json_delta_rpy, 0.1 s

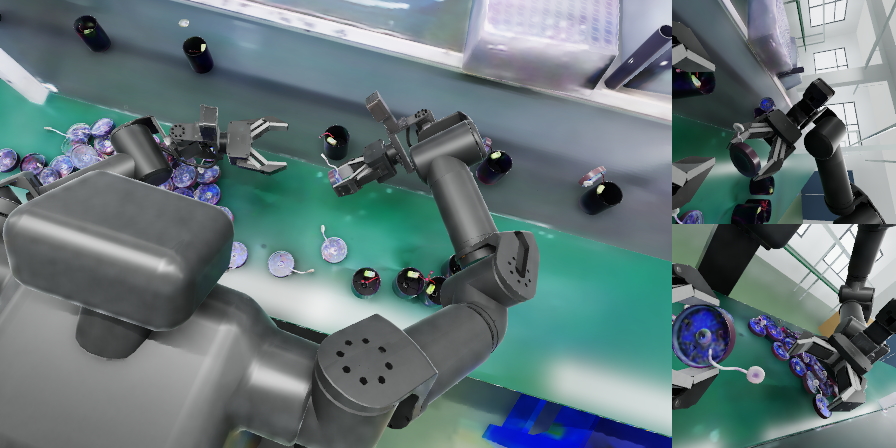R 374 -92 128, -60 69 -40, 74 28 -62, 60. L 405 39 146, 35 -93 -13, -94 -34 -10, 81. Camera 54 -190 921, 28 9 -96, 34 -94 1

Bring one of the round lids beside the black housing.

{"right": {"position": {"x": 1.0, "y": 5.7, "z": 3.0}, "rotation": {"roll": 0.9, "pitch": 3.2, "yaw": -2.5}, "grip": 0.18}, "left": {"position": {"x": -2.7, "y": -1.0, "z": 1.6}, "rotation": {"roll": -0.9, "pitch": -2.3, "yaw": -1.3}, "grip": 0.75}}
